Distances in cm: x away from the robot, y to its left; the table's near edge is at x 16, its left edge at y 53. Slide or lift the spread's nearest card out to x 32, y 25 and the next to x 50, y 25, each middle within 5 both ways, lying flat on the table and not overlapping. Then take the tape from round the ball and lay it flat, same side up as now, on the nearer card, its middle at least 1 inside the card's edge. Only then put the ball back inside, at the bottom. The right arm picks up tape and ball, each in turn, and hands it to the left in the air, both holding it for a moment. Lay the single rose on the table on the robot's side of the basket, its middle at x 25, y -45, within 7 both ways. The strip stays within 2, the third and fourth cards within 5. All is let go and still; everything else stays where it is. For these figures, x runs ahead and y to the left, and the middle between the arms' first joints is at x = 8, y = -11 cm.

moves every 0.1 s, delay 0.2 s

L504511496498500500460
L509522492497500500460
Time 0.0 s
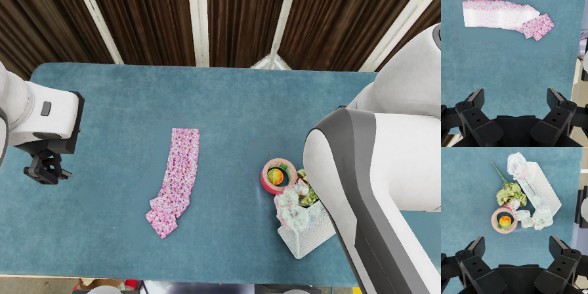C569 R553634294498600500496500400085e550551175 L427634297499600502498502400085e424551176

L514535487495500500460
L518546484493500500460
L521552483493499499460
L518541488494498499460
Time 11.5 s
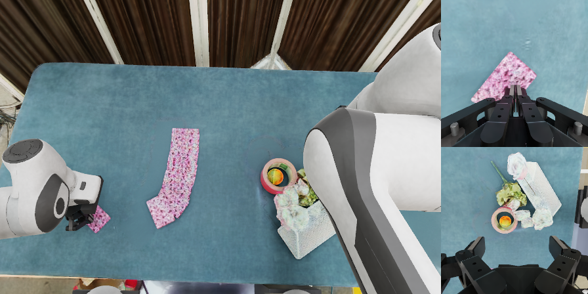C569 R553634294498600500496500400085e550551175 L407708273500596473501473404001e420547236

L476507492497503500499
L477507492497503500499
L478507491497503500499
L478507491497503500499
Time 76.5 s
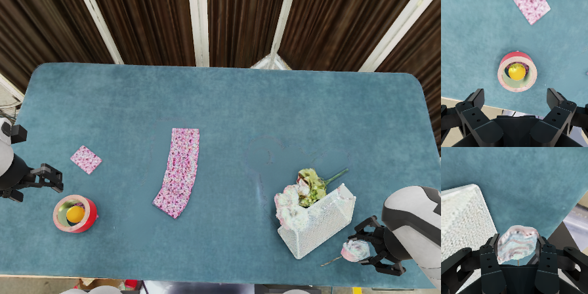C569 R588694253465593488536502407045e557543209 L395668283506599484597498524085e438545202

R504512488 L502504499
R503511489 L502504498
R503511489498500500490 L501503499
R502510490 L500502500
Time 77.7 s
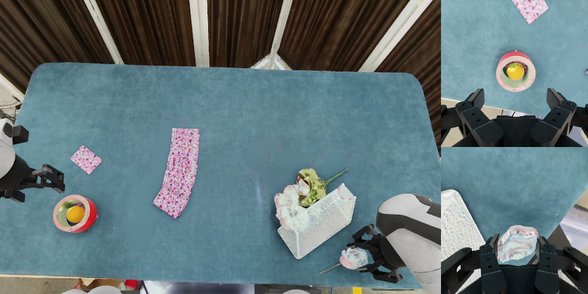C569 R589700249465593486536500407045e561544215 L396669283506599484597497523085e438545201

R501501498
hold
hold
hold
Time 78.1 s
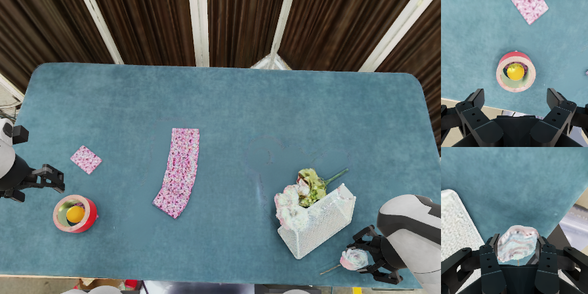C569 R589701248465593486536500407045e562544216 L396669283506599484597497523085e438545201

hold
R500506500
R500513500
R500518500
R498522500
R497517501
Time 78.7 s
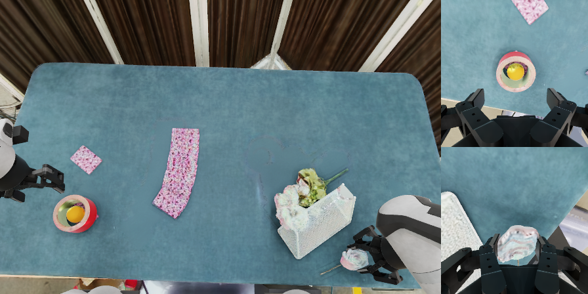C569 R590702248465593487536500407045e563544217 L396669283506599484597497523085e438545201

R497511502
R498504505
R500500508
R500499509
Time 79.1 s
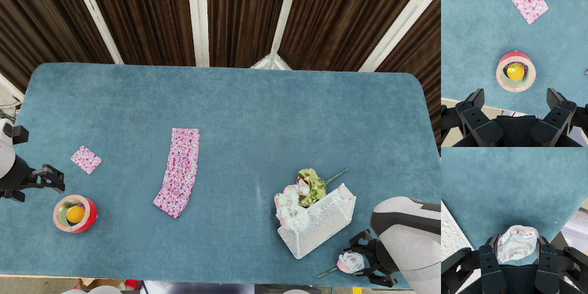C569 R589707246465593486536499407045e566545223 L396669283506599484597497523085e438545201

R500498509
R499499507
R499499505
R498499502500500501527
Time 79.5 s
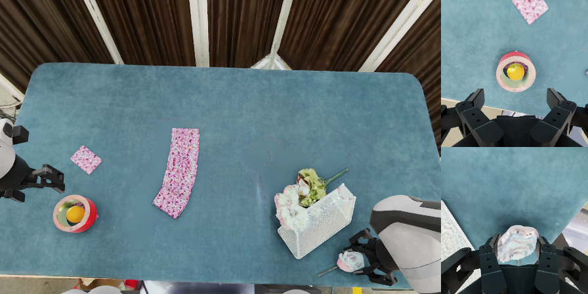C569 R589707247465593486536500407045e567546224 L396669283506599484597497523085e438545201

R499499500500501501527
R499499499500501501527
R499499499500500500521
R503491500500500500509
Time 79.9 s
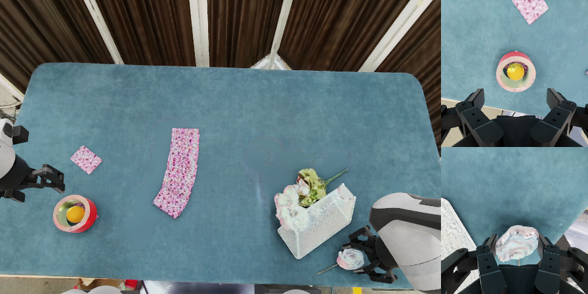C569 R589707248465593486536500407057e566546224 L396669283506599484597497523085e438545201

R507483502
R513466504500500500513
R520451506500500499513
R524438507501502498512
